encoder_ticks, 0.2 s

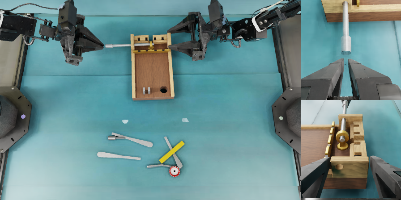R joints -54 35 33 -61 -70 21, 258 -64 51, -5 99 -14, 100 5 -1, 45. L joints 58 11 50 -99 44 143, 234 166 47, 3 -82 -57, -100 -4 1, 4. Camera -134 -1 685, 28 1 -96, 1 -100 0
1438,2444,2424,1353,1249,2282,45,2711,2172,2615,925,2549,3675,4

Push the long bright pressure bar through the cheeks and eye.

1438,2444,2424,1353,1249,2282,0,2701,2174,2605,922,2543,3669,3
